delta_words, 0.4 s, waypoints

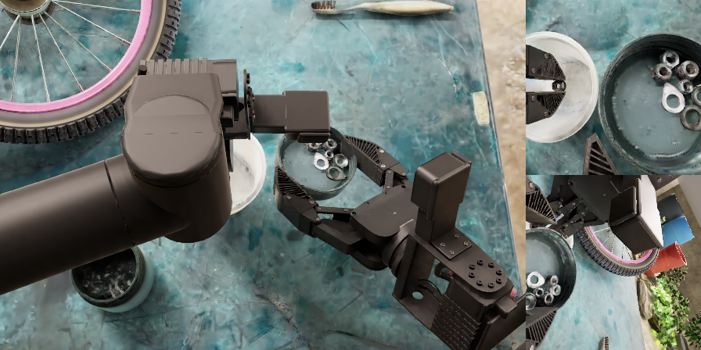R 25 738 245, -60 36 71, 80 35 49, 91. L -85 800 246, 0 100 1, 2 1 -100, 15. Camera 871, -4 96 29, 100 4 0

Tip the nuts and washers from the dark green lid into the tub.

R right 0 close 7 L down 18 tipaway 0 close 6
